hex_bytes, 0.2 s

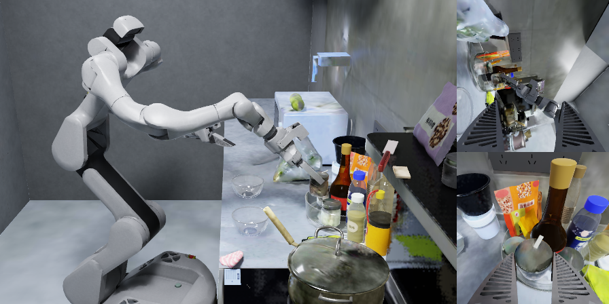R 315 699 1666, 70 70 13, 18 0 -98, 70. L 2 617 1949, 68 -21 -70, -26 -97 3, 119. Camera 864, 0 34 94, 100 0 0

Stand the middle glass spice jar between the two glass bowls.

8227FD7CB7FE7F67F9C1080080080080080080000E
